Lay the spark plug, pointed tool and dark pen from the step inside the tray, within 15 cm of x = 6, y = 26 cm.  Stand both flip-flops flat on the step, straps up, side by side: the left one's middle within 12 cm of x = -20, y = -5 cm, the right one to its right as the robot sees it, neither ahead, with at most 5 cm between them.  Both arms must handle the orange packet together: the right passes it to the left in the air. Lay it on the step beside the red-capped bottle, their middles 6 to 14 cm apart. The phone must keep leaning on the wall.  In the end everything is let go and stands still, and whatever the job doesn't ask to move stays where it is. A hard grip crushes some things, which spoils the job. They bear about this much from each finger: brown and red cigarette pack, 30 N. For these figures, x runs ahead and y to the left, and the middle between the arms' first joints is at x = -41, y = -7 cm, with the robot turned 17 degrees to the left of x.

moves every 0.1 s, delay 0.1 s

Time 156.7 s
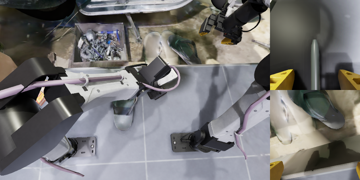C572 R585618349491596525596515476093 L529636299547584526550499413055

R510537508502470497500 L495507499
R509542502501470497500 L495507498
R507548496500470498500 L495507498
R505553489498470498500 L495507498
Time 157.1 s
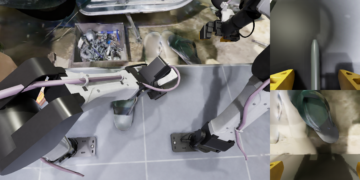C572 R591628354489595528599510504093 L529636299547584526550499413055

R499543487497477500500 L495507499
R499543487497478500500 L495507498
R500545489499477499500 L495507498
R499539489498481500500 L495506499
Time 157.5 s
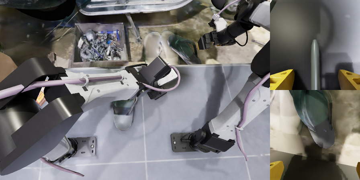C572 R594638354486595527596506527093 L529636299547584526550499413055

R497543486497481501500 L495507498
R496540489498481500500 L495507498
R496539490498481500500 L495507498
R493538488497485501500 L495507498
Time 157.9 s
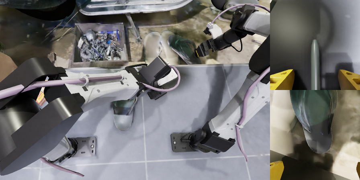C572 R595648353485596525590503543093 L529636299547584526550499413055

R492533490497489502500 L495507498
R491529490497492503500 L495507499
R491525491497494503500 L495507499
R491523491498495503500 L495507498
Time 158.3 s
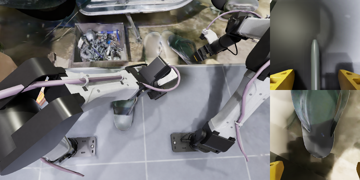C572 R595655353483596523586502552093 L529636299547584526550499413055

R491521491498496503500 L495507498
R491521490497496503500 L495507498
R490523490496496503500 L495507498
R491522490497497503500 L495507499
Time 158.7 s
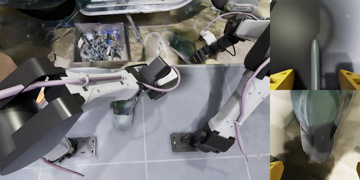C572 R595657353483596523584502555093 L529636299547584526550499413055

R491518491497498503500 L495507498
R491513491497498503500 L495507498
R491512490497499503500 L495507498
R491512490497499503500 L495507498
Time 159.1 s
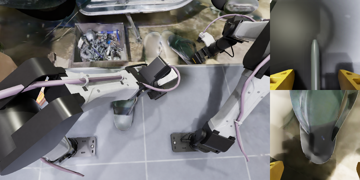C572 R595659353483596523583501556093 L529636299547584526550499413055

R491512490497499504500 L495507498
R492511492497499503500 L495507498
R494508494498500502500 L495506499
R496504497 L495507498
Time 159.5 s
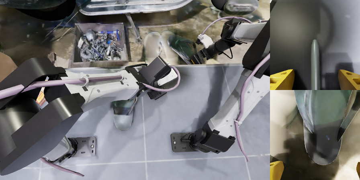C572 R594662351480596521582505556093 L529636299547584526550499413055

R497500499 L495506498
R499499501 L495507498
L495507499
L495507498
L495507498
L495507498
L495507498499500502460
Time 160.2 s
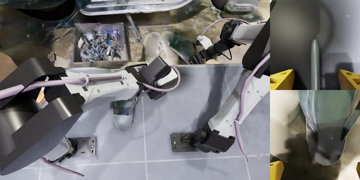C572 R593662350480596520582505556093 L529636299547584526550499413055

L495507498499500502460
L494507498499500502466
L494507497498500502484
L494506497498500503491
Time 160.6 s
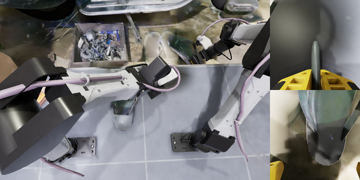C572 R593662350480596520582505556093 L530636300548584527550499413010

L494506497498500503491
L494506497498500502491
R501510506500499500500 L493491499499497502491
R502522510 L491477500498495502491
R502531514 L484468509499487501491
R503533515500498500500 L480461519501481498491
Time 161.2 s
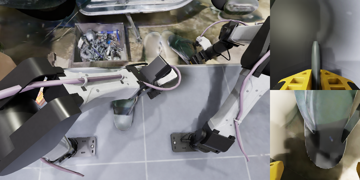C572 R594668351479596519583506556093 L526636298541588524553499415010

R502526515 L478460530504477496491
R501520516503498499500 L475458541506474494491
R500512514503498499500 L484459536507479492491
R498512513502498499500 L483459537508480492491
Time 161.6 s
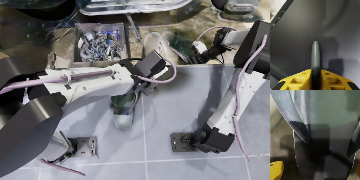C572 R594677353479596519583507556093 L516634305532590530570499429010

R496514514 L480460538508480493491
R496514514502498499500 L481462536508482493491
R497509510 L480461538508481493491
R499503509 L478461539508480493491
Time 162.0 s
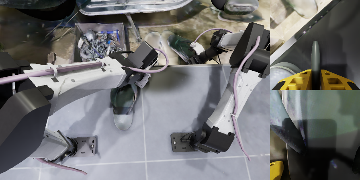C572 R593681353479596518582507557093 L509632312526590536581500441010

R501499510 L479462538508481494491
R501498510 L475465539509480495491
R501498510 L474467540509479495491
R501499510 L480468536508482495491
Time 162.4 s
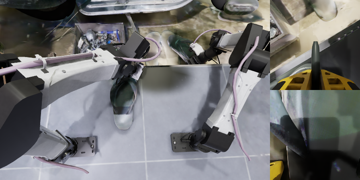C572 R593681354479596519582507557093 L499630321517589542591502458010

R500499508 L478471536508481495491
R499501504 L476476537507480495491
R499502501 L478480533506482496491
L476484535506481497491
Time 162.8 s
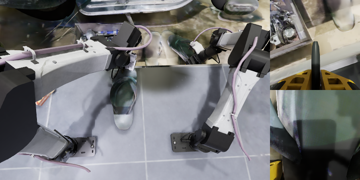C572 R593681356480596520582505558093 L489628330510588546597502476010

L475486536506480497491
L478486533506483497491
L475487534506481497491
L474488535506480497491
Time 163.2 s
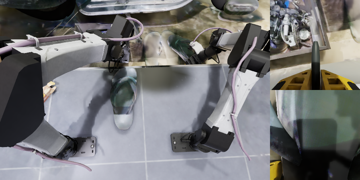C572 R593681356480596520582505558093 L481630337501588547600503493010

L477488533507482497491
L474490533507481497491
L473492535507480498491
L477490534507482498491
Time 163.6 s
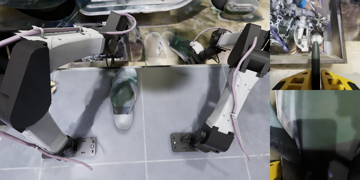C572 R593681356480596520582505558093 L472634345492588547599503512010

L475492534507481498491
L473493535507480498491
L475492533507481498491
L472494533506480498491
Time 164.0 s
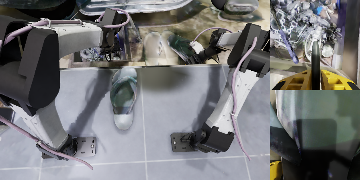C572 R593681356480596520582505558093 L463638352483588545595504530010

L471495534507479499491
L475493533508482499491
L473497532507480499491
L472499533507479499491
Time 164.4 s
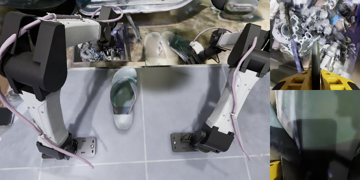C572 R593681356480596520582505558093 L455643359474588541589505546010

L476496531507481499491
L477499527507482499491
L481498525507483499491
L483499525508484500491
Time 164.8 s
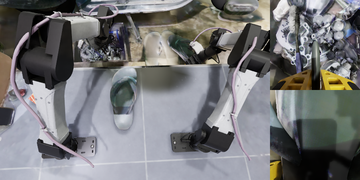C572 R593681356480596520582505558093 L448650364467587536579505560010

L485497522507486500491
L487495519507490500491
L489492518507493500491
L491490517507495500491
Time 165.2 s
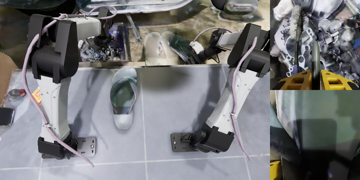C572 R593681356480596520582505558093 L445655366463587532573506568010

L492490517507495500491
L493490518507496500491
L493491518507496499491
L492494516507497499491
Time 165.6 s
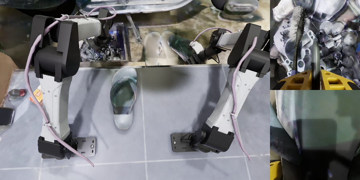C572 R593681356480596520582505558093 L444656367462587533572505569010

L492494514506497499491
L493495511504497499491
L495494509503498500491
L495494508503498499491
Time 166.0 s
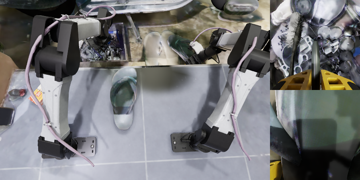C572 R593681356480596520582505558093 L443656369462586535571503570010

L495494507503498499491
L495494507503498499491
L496494507503498499491
L498494506503499499491
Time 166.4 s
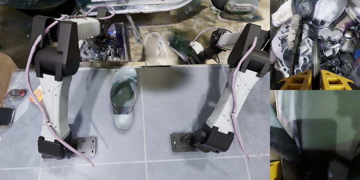C572 R593681356480596520582505558093 L442656370462586534570503571010

L500494505
L502494505
L502495504
L502495503
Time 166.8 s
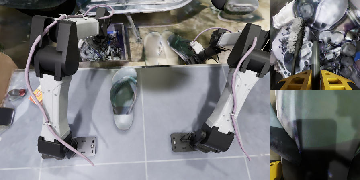C572 R593681356480596520582505558093 L441656370461585535570502571010

L502495503
L502495502
L501495502
L501496502
L501496502
L501496502
L501496501
L501496501
L501496501
L501496501
L501496501
L501496501
L501496501
L501497501
R500500500500500500460 L501497501500500500515
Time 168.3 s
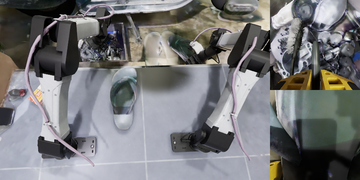C572 R593681356480596520582505558093 L441656370462585536570502571010

R500500500500500500460 L500497501500500500515
R500500500500500500460 L500497501500500500511
R499500500500500501460
R499500500500500501460
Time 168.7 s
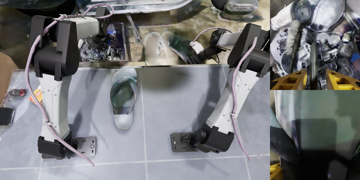C572 R593681356480596520582505558072 L442655371462585536570501571023

R499500500501500500460
R495485499 L501496498
R490471496 L503492497
R490470496 L503492497
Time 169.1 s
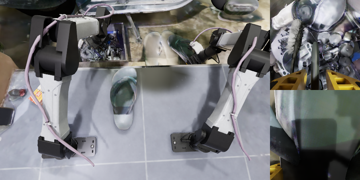C572 R593681355480596519582506557072 L442655371462585535570502571023

R488457500501502500490 L502492497
R488446503501505499490 L502494495
R488436505502507498490 L503496493
R492443510505507497490 L503499492
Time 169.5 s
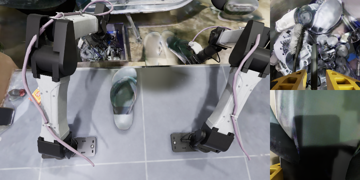C572 R588673352480597513583510555072 L442651371462585537569500572023

R491445507504509497490 L505497491
R489447499500511498490 L506495488
R486444494498513498490 L507494486
R489452500501511498490 L505498487
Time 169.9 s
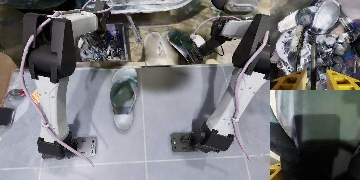C572 R585661351483598510587510548072 L443646370463585538569499572023

R489450501502512497490 L504497484
R487448496501513497490 L503495479497500502500
R485443494500515497490 L503492477497500502500
R489451500503512497490 L503494482498500502500
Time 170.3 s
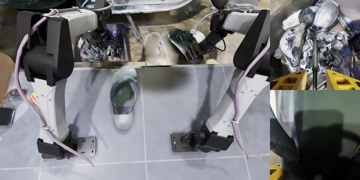C572 R580651348486599507592510539072 L444642367463585538570499572023

R487452498503512498490 L501493481498500502500
R485452493502514498490 L499494477497500503500
R481446490502515497490 L498492474496500503500
R486452496505512497490 L499495480497500503500
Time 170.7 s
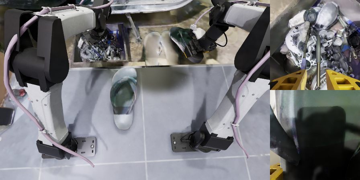C572 R575642345488599503595511528072 L445636363463585538570498572023

R484456491506511497490 L498495481497500502500
R482462482506512498490 L496496477497500503500
R477462474505513498490 L495495473496500503500
R482466482506510498490 L496498479497500503500
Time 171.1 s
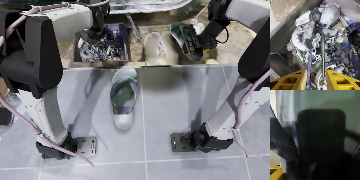C572 R568633340491599505598508519072 L444631359463585538570498572023

R481469482507511498490 L495497480497500502500
R480474475506511498490 L494498476497500503500
R476475469505512498490 L493496473496500503500
R482477481506510498490 L494498479497500503500
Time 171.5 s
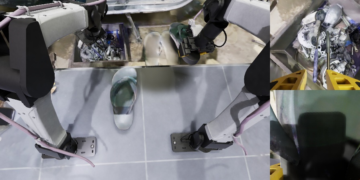C572 R560627331492599507599507511072 L443626354463585538570498572023

R483479481507511498490 L493498479497500502500
R482483475507512497490 L492500476496500503500
R478483467506512497490 L490498473496500503500
R484483478507510498490 L492500479496500503500
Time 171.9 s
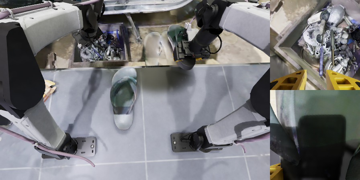C572 R553624323495599509600505504072 L442621349463585539570497572023

R485484479508511498490 L491500479496500503500
R485487475507512497490 L490500477496500503500
R480488467506512497490 L488499473495500503500
R486488477506510497490 L491501479496500503500
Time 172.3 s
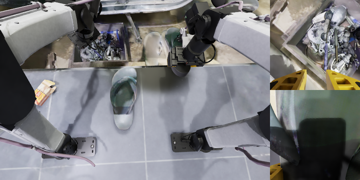C572 R546622314497599512600503498072 L441616344463585539570497572023

R488489476507510498490 L491500480496500503500
R488492471506509497490 L490502477495500503500
R483492464506509497490 L488500474495500503500
R489492475506508498490 L490502480496501503500
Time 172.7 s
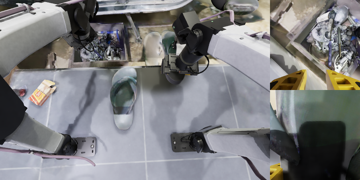C572 R538620305499599515600502494072 L440612339463584539570497572023

R491493474506508498490 L490503482496501503500
R491495471506507498490 L489505481494500503500
R486496464507505498490 L488505479494500503500
R493495474507505499490 L489506484495500503500
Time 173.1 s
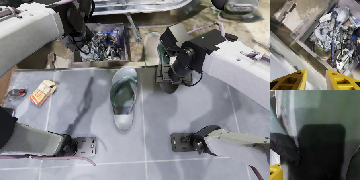C572 R532619295500599517600502492072 L438608335464584540569496572023

R494497474506506499490 L491510488495501503500
R493498471506506498490 L492514491494501503500
R489499464506505498490 L493516491493501503500
R495499476507507499490 L493516492494501503500
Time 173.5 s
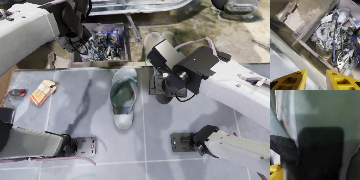C572 R526619284500598519600501494072 L438606334464584540569495572023

R495500478508508499490 L494516492494501503500
R494501474508507498490 L495513494495501503500
R490502468508506499490 L497508497497500502500
R497501479507508499490 L498507499
